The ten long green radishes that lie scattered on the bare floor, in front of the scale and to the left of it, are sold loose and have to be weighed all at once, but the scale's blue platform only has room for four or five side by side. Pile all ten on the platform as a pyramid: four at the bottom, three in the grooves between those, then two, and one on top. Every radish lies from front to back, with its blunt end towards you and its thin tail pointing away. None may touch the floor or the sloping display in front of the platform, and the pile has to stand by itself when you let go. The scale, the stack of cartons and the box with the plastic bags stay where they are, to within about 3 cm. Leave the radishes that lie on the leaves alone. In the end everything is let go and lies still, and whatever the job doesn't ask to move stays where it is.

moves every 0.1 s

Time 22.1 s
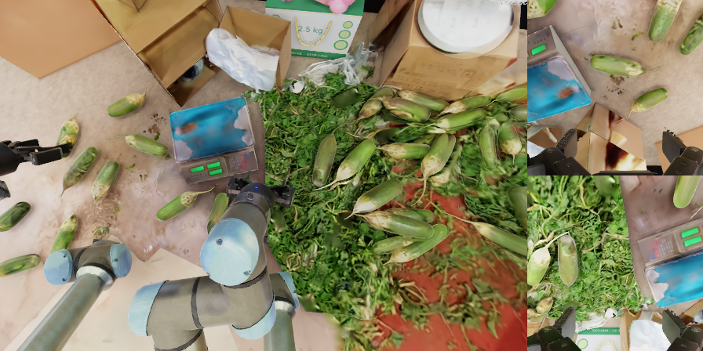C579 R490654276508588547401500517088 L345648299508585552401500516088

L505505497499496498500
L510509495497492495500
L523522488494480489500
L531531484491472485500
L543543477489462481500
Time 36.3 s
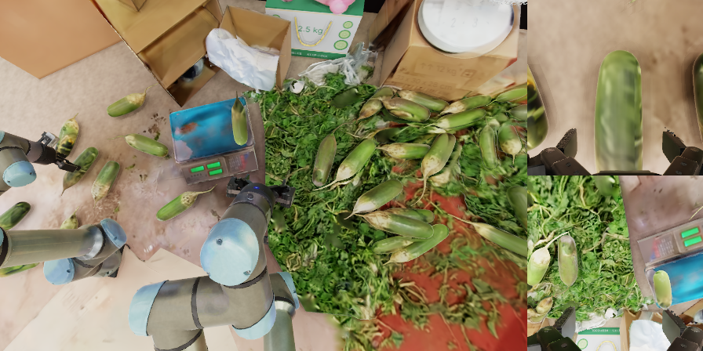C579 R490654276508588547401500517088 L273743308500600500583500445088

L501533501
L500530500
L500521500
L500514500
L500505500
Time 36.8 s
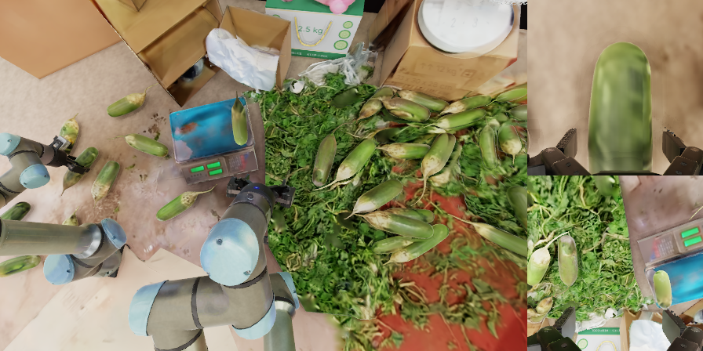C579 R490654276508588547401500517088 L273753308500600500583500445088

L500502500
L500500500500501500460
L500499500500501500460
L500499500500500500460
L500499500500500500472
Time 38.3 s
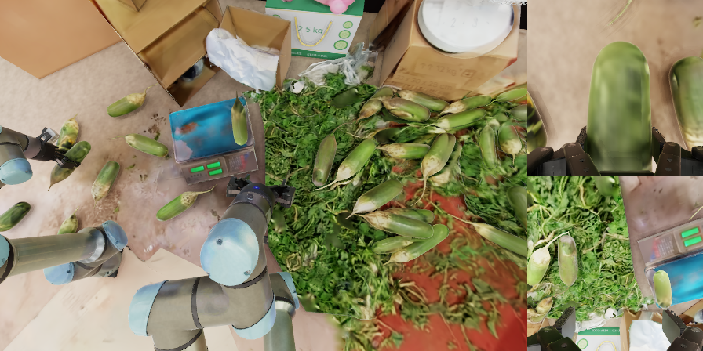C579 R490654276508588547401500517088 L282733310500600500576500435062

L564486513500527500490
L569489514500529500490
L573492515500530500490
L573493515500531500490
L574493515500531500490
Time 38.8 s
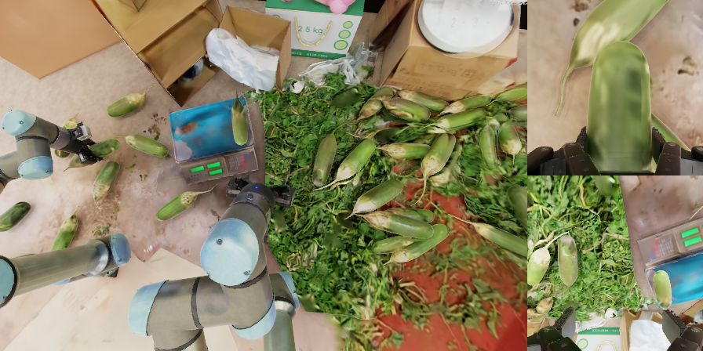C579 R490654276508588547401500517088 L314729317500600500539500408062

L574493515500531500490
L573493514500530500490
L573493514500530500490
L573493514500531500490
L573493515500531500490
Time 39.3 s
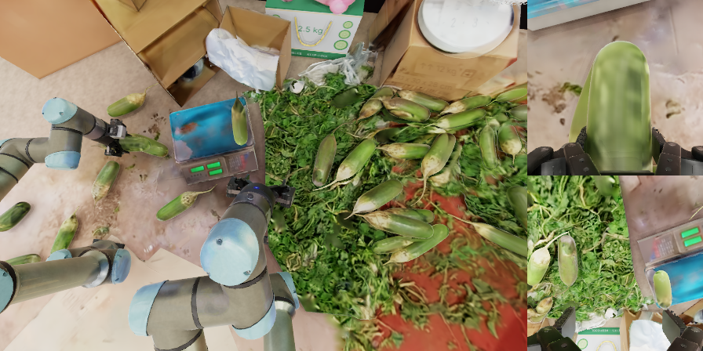C579 R490654276508588547401500517088 L347725324500600500491500400062

L573493515500531500490
L573493515500530500490
L573493514499531500490
L573493514499531500490
L574493514500531500490
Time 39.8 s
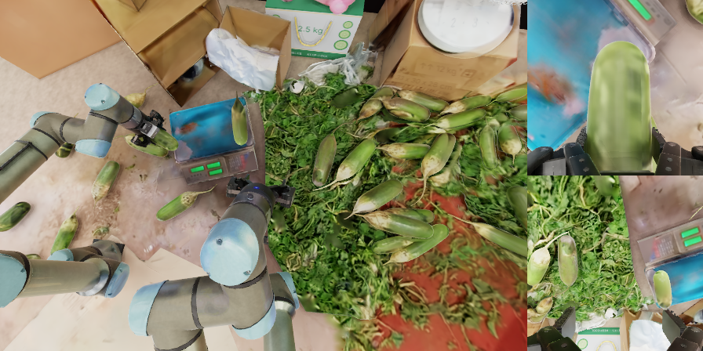C579 R490654276508588547401500517088 L380722331500600500445500416062

L574494514500530500490
L574494514500530500490
L573494514499531500490
L573494514500531500490
L573494515500531500490
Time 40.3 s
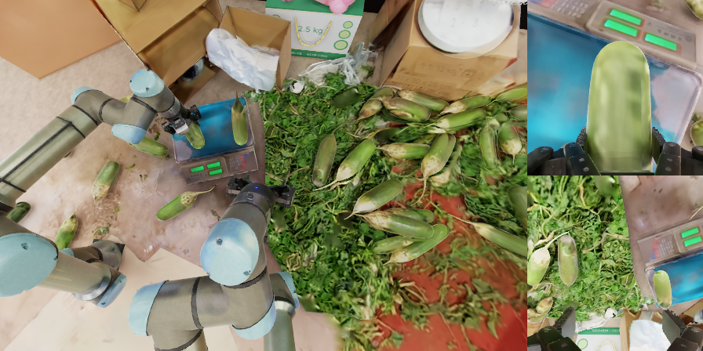C579 R490654276508588547401500517088 L413718338500600500413500452062

L566495513500527500490
L559495512500524500490
L541497507499517500490
L529498505500512500490
L512500502499506500490
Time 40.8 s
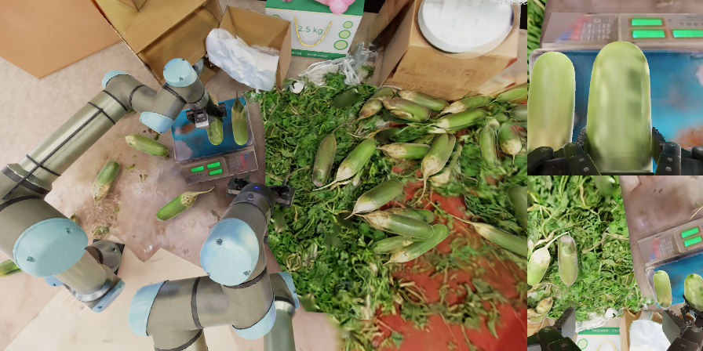C579 R490654276508588547401500517088 L434716342500600500402500480062

L506501501
hold
hold
hold
L500505500
L500510500
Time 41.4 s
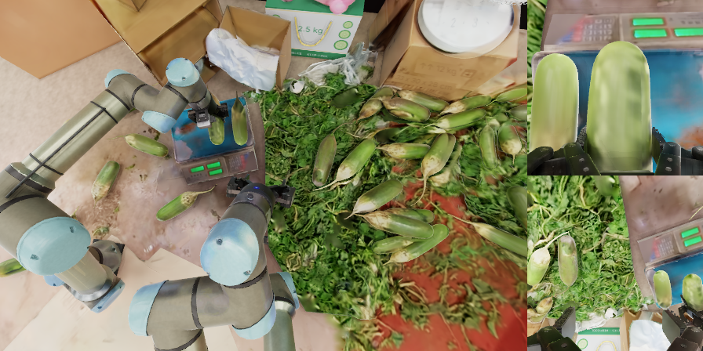C579 R490654276508588547401500517088 L435717342500600500402500481062

L500521500
L500529500
L500530499
L500526499
L500517499
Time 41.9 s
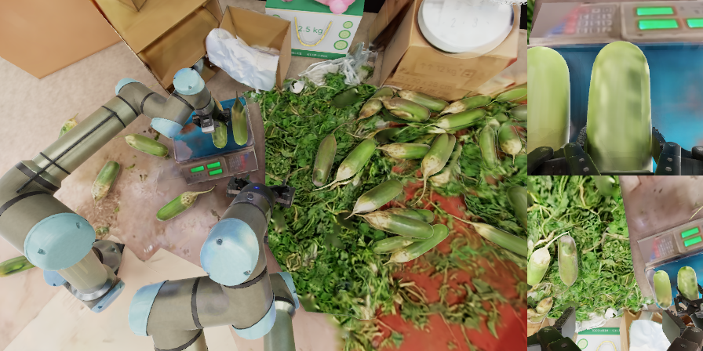C579 R490654276508588547401500517088 L435728342500600500402500481062

L500511499
L500504499
L500503499
L500502500500500500514
L500502500500500500507
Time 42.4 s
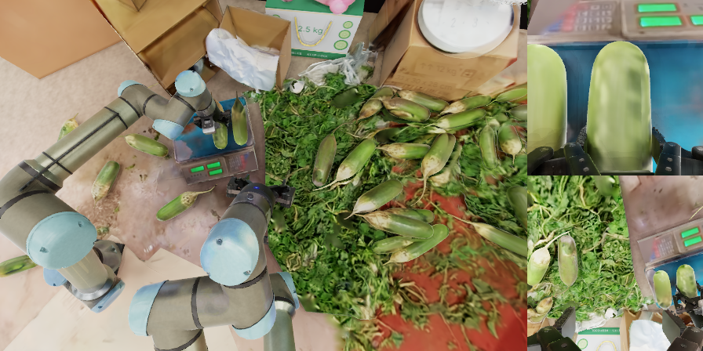C579 R490654276508588547401500517088 L435730342500600500402500481065

L500502500500500500507
hold
hold
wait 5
L500494499
L500488499
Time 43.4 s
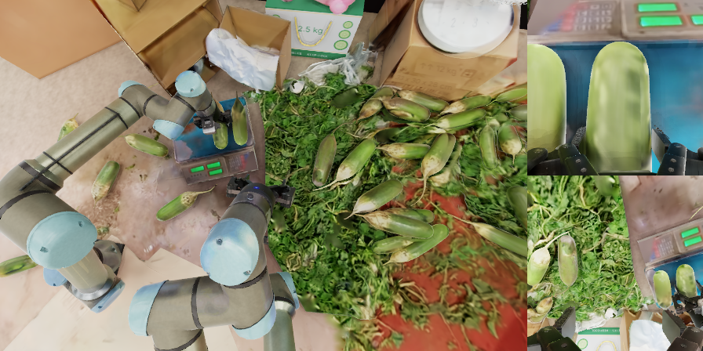C579 R490654276508588547401500517088 L435730342500600499402500481069

L495476500
L492466501
L474467501501501500500
L461472501501502500500
L440486500501503500519
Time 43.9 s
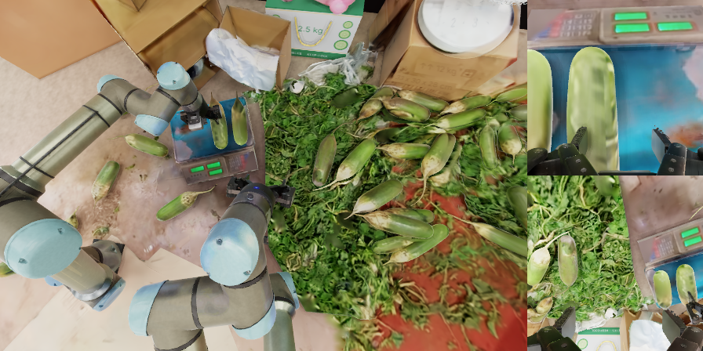C579 R490654276508588547401500517088 L425719342500600500402500483070

L431495500500504500519
L422502500500504500517
L422502500500505500500
L423502500501504500500
L423503500501504500500
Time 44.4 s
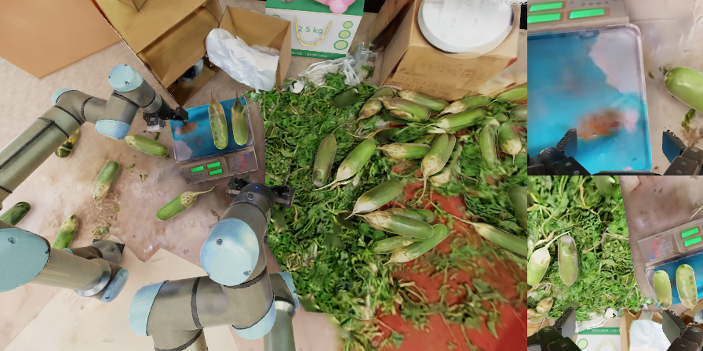C579 R490654276508588547401500517088 L390720341500600500401500489088

L422503500501504500500
L422503500500505500500
L422503500500505500500
L422503500500504500500
L422503499501504500500
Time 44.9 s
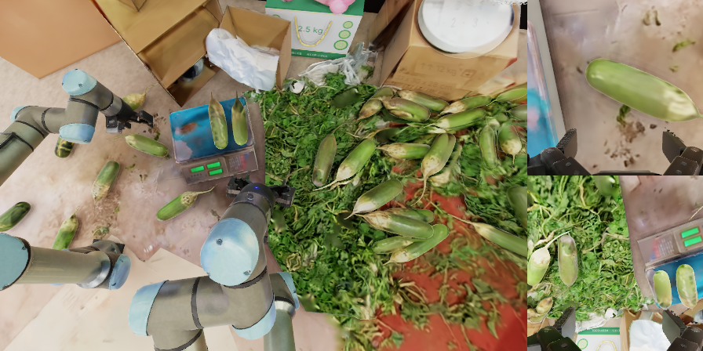C579 R490654276508588547401500517088 L355723341500600500400499496088

L422503499500504500500
L422503500500504500500
L422503500500504500500
L422503500501504500500
L422504499501505500500
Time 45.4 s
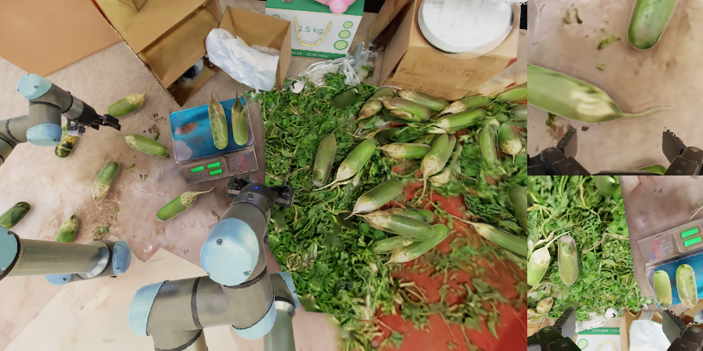C579 R490654276508588547401500517088 L319725340500600500400500503088

L422504500500504500500
L422504499500504500500
L422503500500504500500
L421504500501505500500
L422504501500504500500
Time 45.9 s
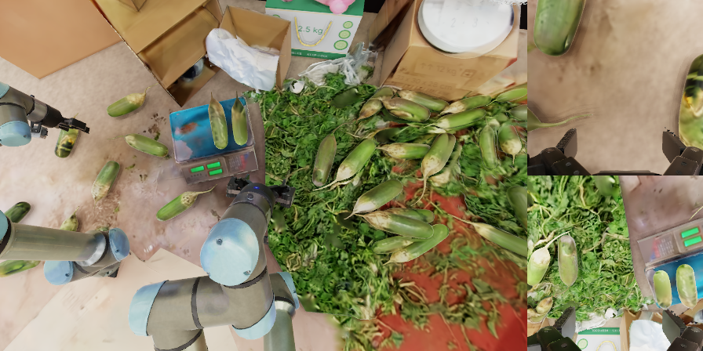C579 R490654276508588547401500517088 L284727340500600500400500510088

L422504500500504500500
L428507500500504500500
L433512499500504500500
L450518501
L463521501500502500500
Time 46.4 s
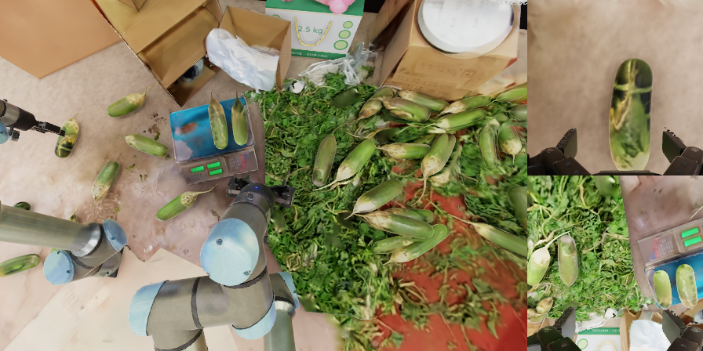C579 R490654276508588547401500517088 L255733339500600500401500515088

L483519501
L491515500
L499508500
L500504500
hold
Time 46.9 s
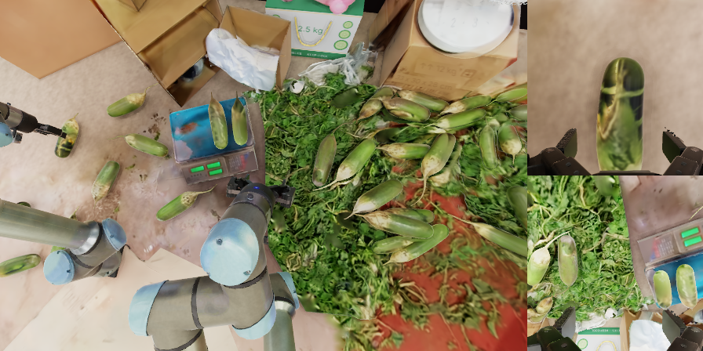C579 R490654276508588547401500517088 L251738339500600500401500516088

hold
L499505500500501500500
L499510500500502500500
L498522500500504500500
L498529499500504500500
L498532499
L499529499
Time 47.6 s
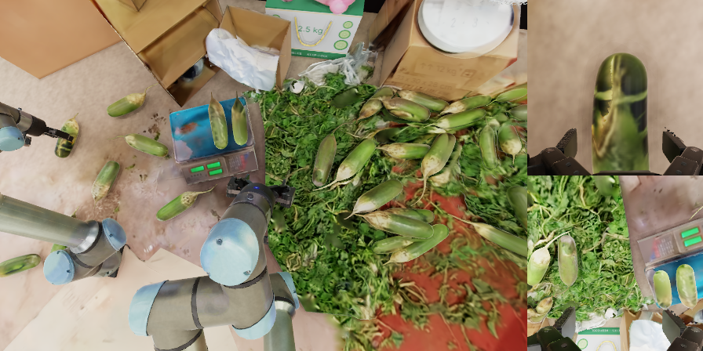C579 R490654276508588547401500517088 L251748339500600500402500521088

L499521500
L500514500
L499505500
hold
L500499500500500500460
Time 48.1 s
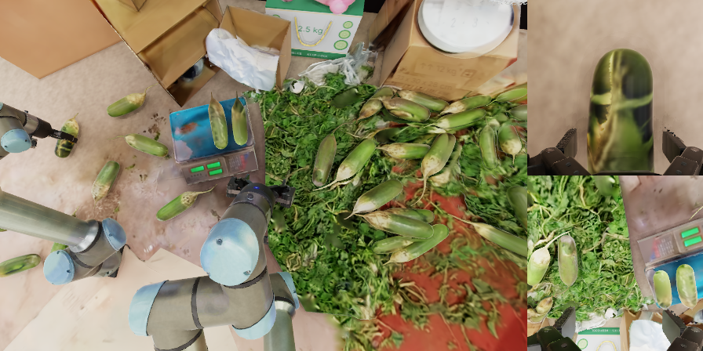C579 R490654276508588547401500517088 L251753339500600500402500521087

L500499500500500500460
L500499500500500500460
L500498500500500500473
L500499500500500500477
L500499500500500500476
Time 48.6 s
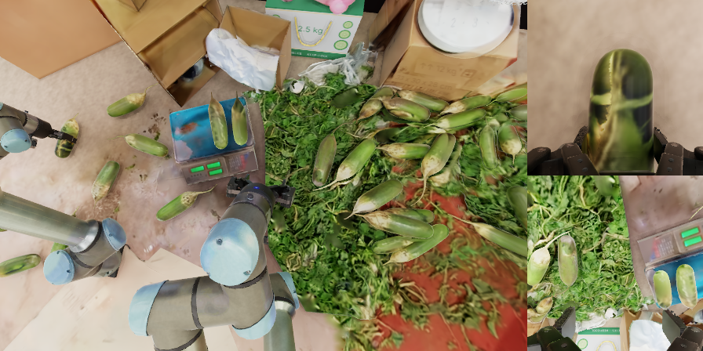C579 R490654276508588547401500517088 L251753339500600499402500521066

L499499501501500500476
hold
hold
hold
hold
L500494499
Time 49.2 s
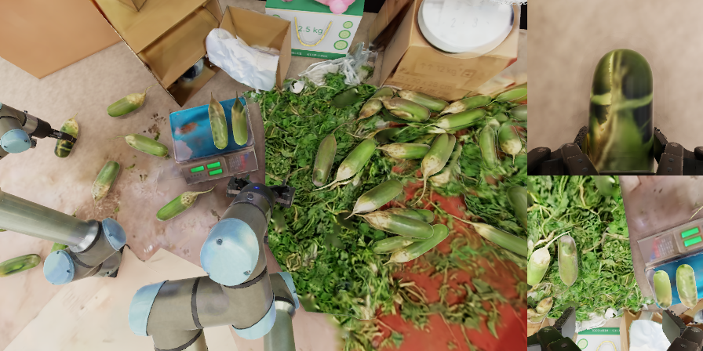C579 R490654276508588547401500517088 L251753339500600500402500521066

L500489499
L500474500
L500464501
L508456501
L517457500500499501490
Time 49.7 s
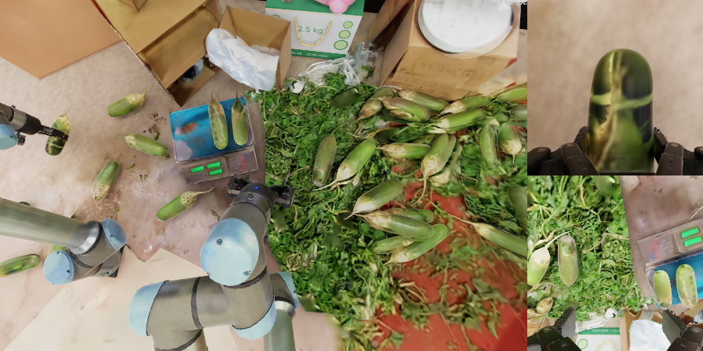C579 R490654276508588547401500517088 L252740339500600500402500520066

L536466500500497501490
L549474500500496500490
L565486499500495500490
L571490498500495500490
L575493498500494500490
